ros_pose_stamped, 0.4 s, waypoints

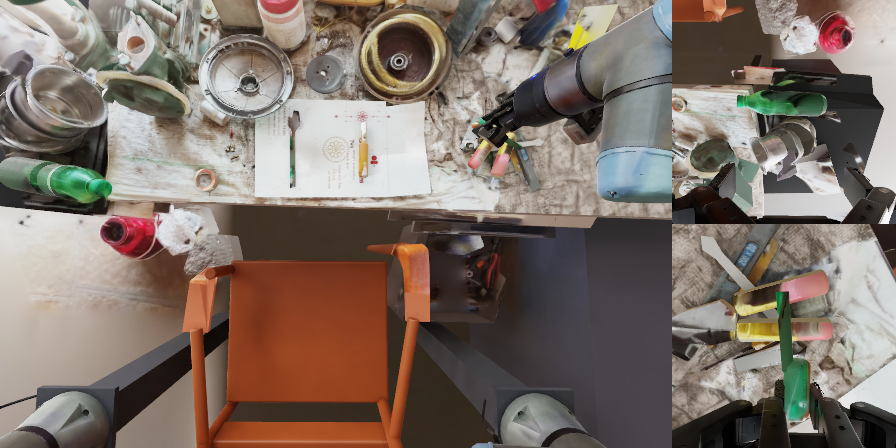R 608 -346 92, 11 15 -98, -81 59 0, 22. L 371 538 410, 46 1 -89, 1 100 2, 87. Camera 374 -61 625, 8 0 -100, 0 -100 0
right_pose: {position: {x: 0.6080, y: -0.3458, z: 0.0920}, orientation: {x: -0.451, y: 0.888, z: 0.043, w: 0.084}}
right_gripper: {position: 0.0220}
left_pose: {position: {x: 0.3709, y: 0.5382, z: 0.4097}, orientation: {x: 0.008, y: 0.972, z: 0.008, w: 0.235}}
left_gripper: {position: 0.0874}

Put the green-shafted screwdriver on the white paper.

right_pose: {position: {x: 0.5831, y: -0.2688, z: 0.0902}, orientation: {x: -0.806, y: 0.587, z: 0.065, w: 0.044}}
right_gripper: {position: 0.0001}
